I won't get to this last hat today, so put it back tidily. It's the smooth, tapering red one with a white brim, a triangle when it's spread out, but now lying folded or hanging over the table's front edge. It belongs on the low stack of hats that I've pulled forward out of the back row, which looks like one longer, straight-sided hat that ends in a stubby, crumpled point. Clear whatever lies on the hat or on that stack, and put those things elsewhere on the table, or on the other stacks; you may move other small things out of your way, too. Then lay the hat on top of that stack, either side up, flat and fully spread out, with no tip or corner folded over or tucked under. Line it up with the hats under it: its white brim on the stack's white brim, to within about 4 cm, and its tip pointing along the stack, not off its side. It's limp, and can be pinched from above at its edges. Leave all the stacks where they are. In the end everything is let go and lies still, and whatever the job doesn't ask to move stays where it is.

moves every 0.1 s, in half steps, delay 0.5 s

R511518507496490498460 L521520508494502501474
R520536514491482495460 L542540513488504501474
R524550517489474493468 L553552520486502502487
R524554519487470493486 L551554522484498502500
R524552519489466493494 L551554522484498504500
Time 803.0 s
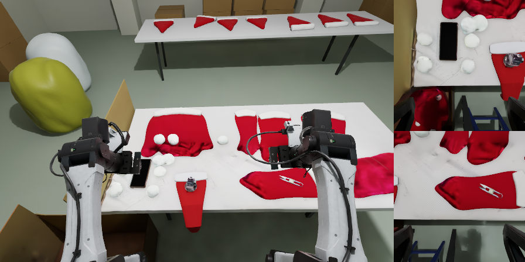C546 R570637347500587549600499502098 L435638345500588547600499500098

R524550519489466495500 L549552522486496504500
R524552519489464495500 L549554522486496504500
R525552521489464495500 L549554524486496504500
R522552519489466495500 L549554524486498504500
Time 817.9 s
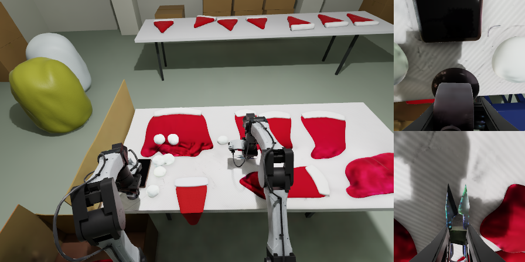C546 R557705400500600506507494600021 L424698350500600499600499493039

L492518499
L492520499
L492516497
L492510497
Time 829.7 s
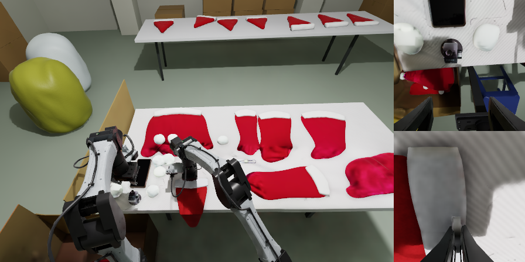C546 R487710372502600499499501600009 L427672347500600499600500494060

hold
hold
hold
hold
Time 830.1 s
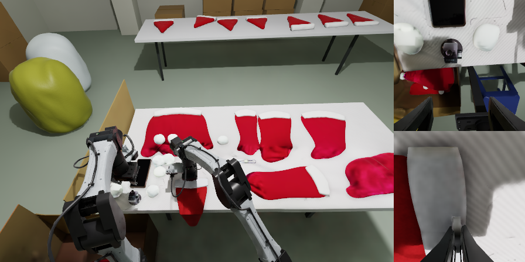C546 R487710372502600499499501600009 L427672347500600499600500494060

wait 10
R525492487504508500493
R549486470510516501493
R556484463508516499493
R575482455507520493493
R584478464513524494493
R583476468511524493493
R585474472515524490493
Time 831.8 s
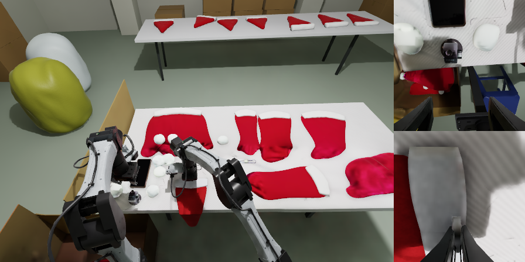C546 R487710371500600502499498600009 L427672347500600499600500494060

R587472473519526492493
R585472474519524490493
R590464481525522489493
R597464486529522488493
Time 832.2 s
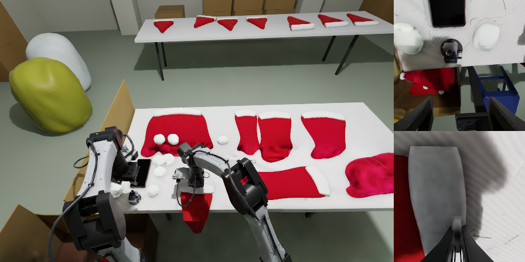C546 R495709364498600505507495600009 L427672347500600499600500494060

R593466489527518489493
R596460495529516487493
R592460497531514486493
R590462495528510485493
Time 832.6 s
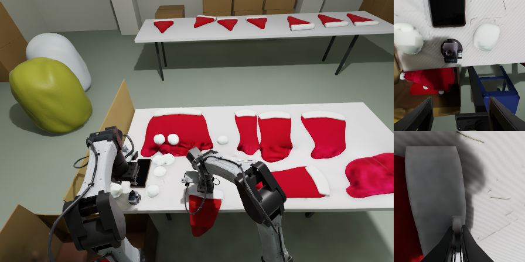C546 R505708358500599511516489598009 L427672347500600499600500494060

R568470498521508487493
R562478499515504488493
R558486499511504489493
R558486497509502489493
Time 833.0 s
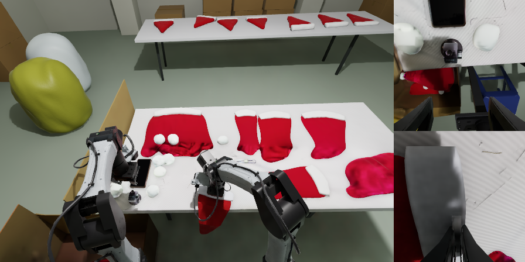C546 R517704356503597523523477594009 L427672347500600499600500494060

R552484498509502491493
R546486499507502491493
R542486497507502493493
R540488497507502493493
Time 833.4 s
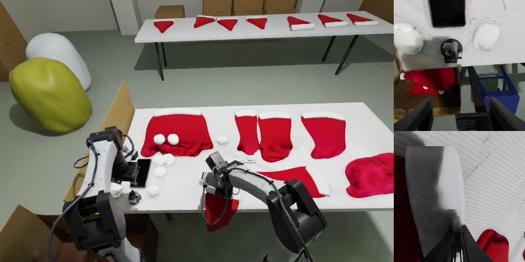C546 R525701356506595532525468591009 L427672347500600499600500494060

R540488495507502493493
R538488495507502493493
R532490496505502493493
R528490495505502493493
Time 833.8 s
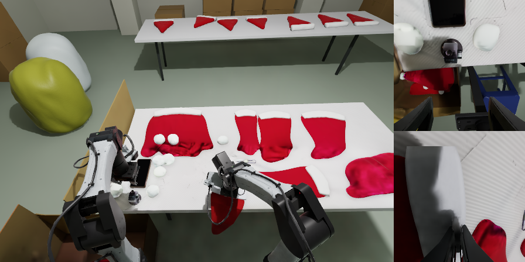C546 R530700356507594533525466591009 L427672347500600499600500494060

R524492495505502493493
R522492495505504493493
R520490496505504493493
R520490496505504493493
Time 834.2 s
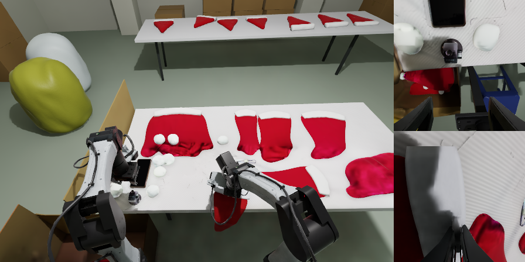C546 R533699356508594535524465590009 L427672347500600499600500494060

R518492498503504496493
R514496498
R508500499
R504500498
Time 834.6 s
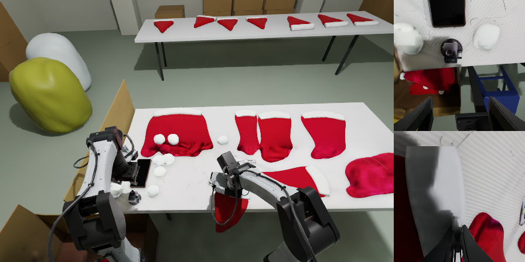C546 R534699356508593535524464590009 L427672347500600499600500494060

hold
hold
hold
hold
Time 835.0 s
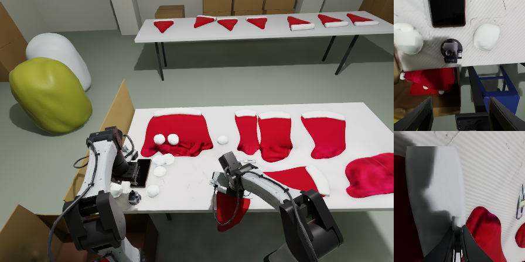C546 R536698356510592537525462589009 L427672347500600499600500494060

hold
hold
hold
R528502501
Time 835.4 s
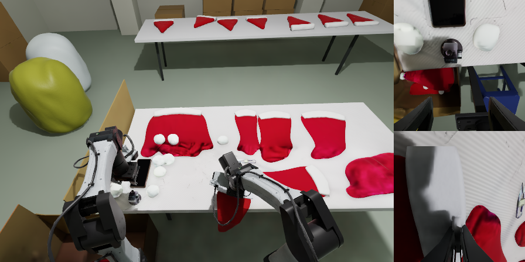C546 R536698356511592537525462589009 L427672347500600499600500494060

R559502501498502500493
R575502503496502502493
R572500510497502504493
R568502512495502505493
R564504511493502507493
R563504519489510509493
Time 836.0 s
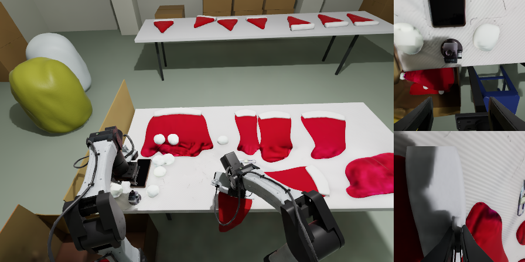C546 R540698355512593536526462589009 L427672347500600499600500494060

R562504529485520510493
R541500537489518509493
R544502545491524513493
R552504544490532515493
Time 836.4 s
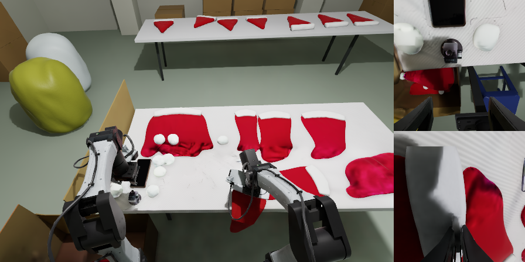C546 R555698356515593533532464588009 L427672347500600499600500494060

R562508547490542515493
R560510545490546517493
R559508539494548517493
R563506541498552516493
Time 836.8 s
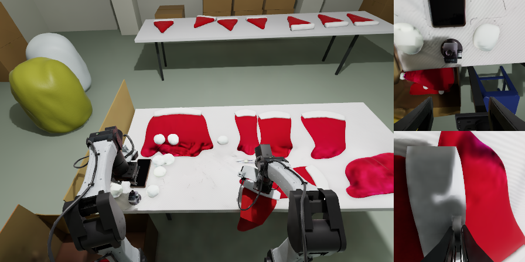C546 R567699357516596522543473586009 L427672347500600499600500494060

R565504537498554516493
R567506534498554514493
R568508532500554514493
R568508530500554514493
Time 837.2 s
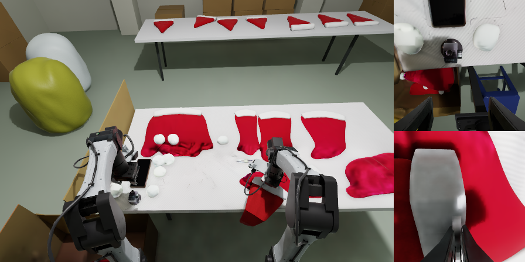C546 R579700361514598510561483577009 L427672347500600499600500494060

R566506530502552514493
R558506533503548512493
R546508529503540510493
R537510526503532510493
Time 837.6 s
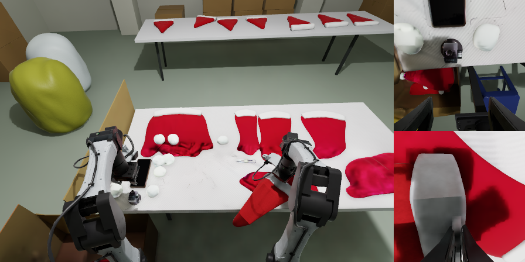C546 R592700364511599503581489558009 L427672347500600499600500494060

R529510525503526508493
R525508523503522508493
R519508522503518506493
R517510520505514505493
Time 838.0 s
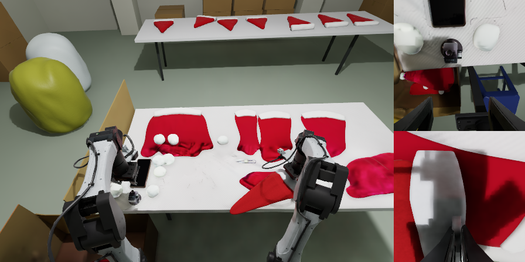C546 R604700365508600499593493535009 L427672347500600499600500494060

R517510520503514506493
R517512520503512506493
R517512520503512506493
R510512519503510506493
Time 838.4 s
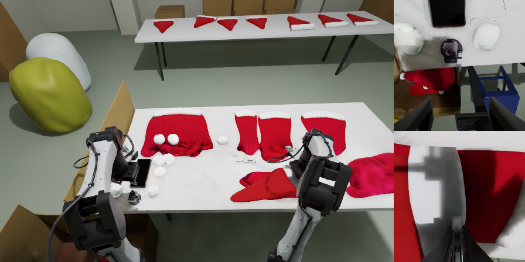C546 R609699366506600499597495523009 L427672347500600499600500494060

R506512517503508506493
R502512518503506506493
R500512518503504506493
R498512518503504506493
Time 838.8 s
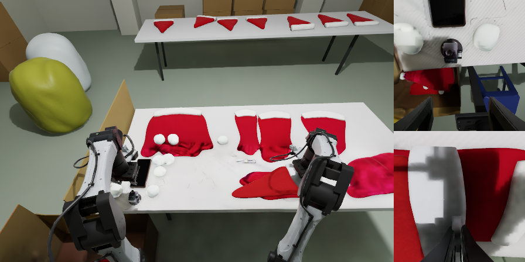C546 R612699367505600499598495518009 L427672347500600499600500494060

R498512516500504504493
R497512512
R497506508
R497502506
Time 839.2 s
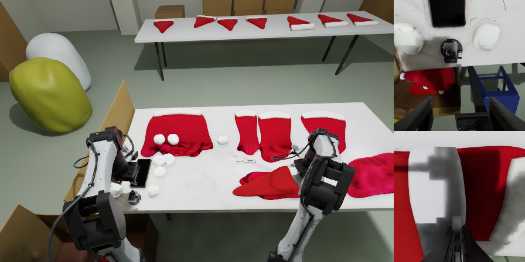C546 R614699367505600499599495515009 L427672347500600499600500494060

R498500504
hold
hold
hold
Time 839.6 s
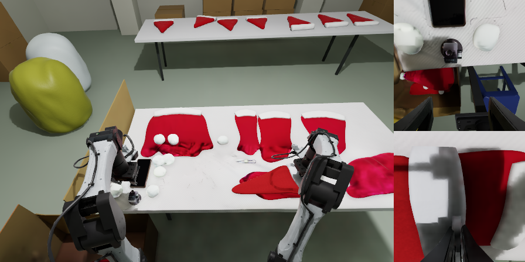C546 R614700368504600499599497514009 L427672347500600499600500494060

hold
hold
R529496503502504500493
R555492506502508500493
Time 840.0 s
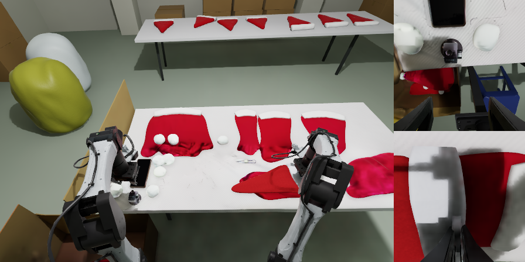C546 R614701369503600499599497513009 L427672347500600499600500494060

R575492505502510498493
R580494498500508498493
R556496497
R548498498500500498493
R544498499500500498493
R546498497
R533500492
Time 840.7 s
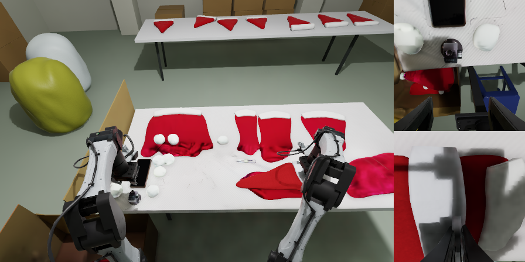C546 R620699371503600500600497509009 L427672347500600499600500494060

R527500493498498498493
R526500495
R528502495500498496493
R527502493
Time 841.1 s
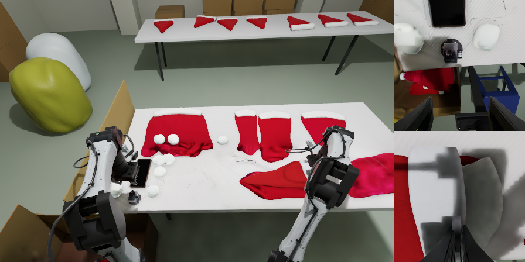C546 R628699371504600500600496505009 L427672347500600499600500494060

R527500491
R527502493
R525502491
R519502490
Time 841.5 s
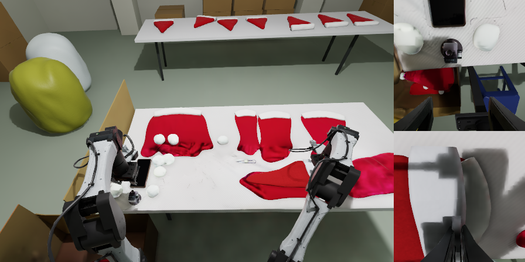C546 R633699372504600500600496505009 L427672347500600499600500494060

R515502490
R511502491
R509502491
R509502491
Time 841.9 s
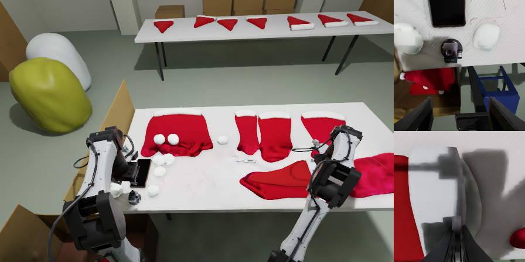C546 R636698372504600501600496504009 L427672347500600499600500494060

R509502491
R509502491
R507500493
R503500496
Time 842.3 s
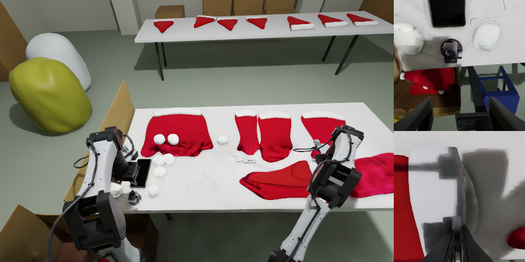C546 R637699372504600501600495504009 L427672347500600499600500494060

hold
hold
hold
hold
hold
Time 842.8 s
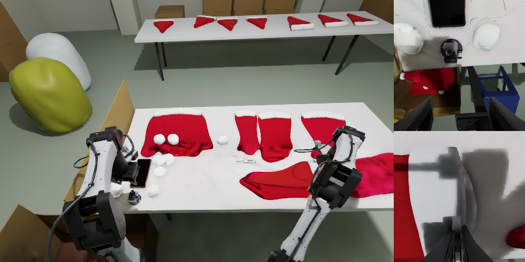C546 R638699371505600501600495505009 L427672347500600499600500494060

hold
hold
R498500500500502500519
R498500500500502500519
R498500500500502500513
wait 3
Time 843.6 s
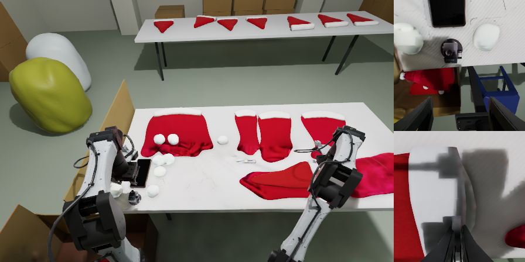C546 R638699371505600500600495505011 L427672347500600499600500494060

R498478498
R498456498
R502436500504500498534
R504432498507500495534
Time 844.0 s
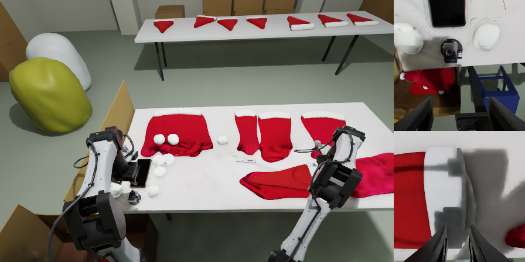C546 R638699371505600500600495505026 L427672347500600499600500494060

R492434471511500495516
R483424444515500494500
R474398418519500494500
R472378415525500491500
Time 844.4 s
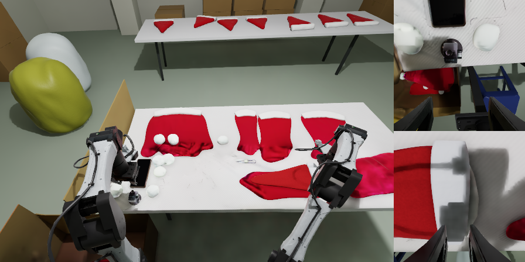C546 R637694369503600499600497505035 L427672347500600499600500494060

R478412448521498493500
R483454480514496498500
R488488501506494501500
R490498503504494503500
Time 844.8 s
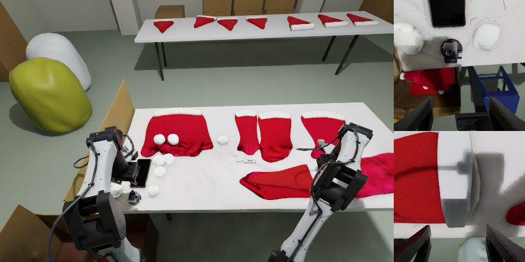C546 R636690365503600498600497504060 L427672347500600499600500494060

R492496503504496502500
R492496503504496502500
R494494503
R496490502
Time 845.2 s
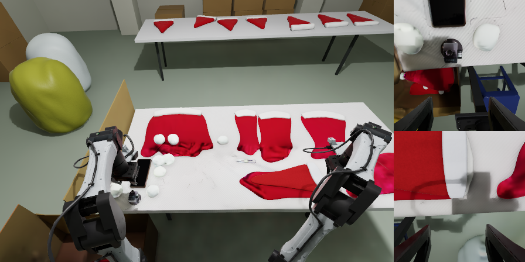C546 R633675354509599507600491501060 L427672347500600499600500494060

R496490502
R498490500
R498490500
R500494500
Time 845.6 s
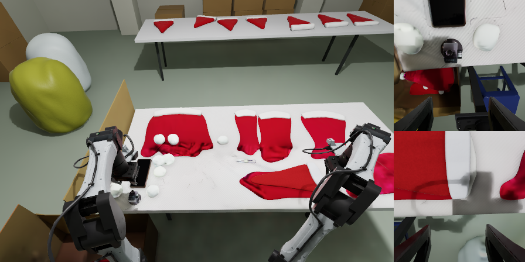C546 R633676354507599508600493502060 L427672347500600499600500494060

hold
hold
hold
hold
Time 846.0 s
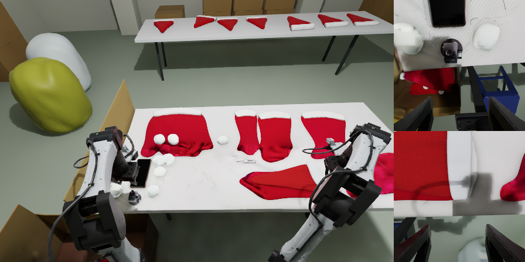C546 R632675354507599509600493503060 L427672347500600499600500494060

hold
hold
hold
hold
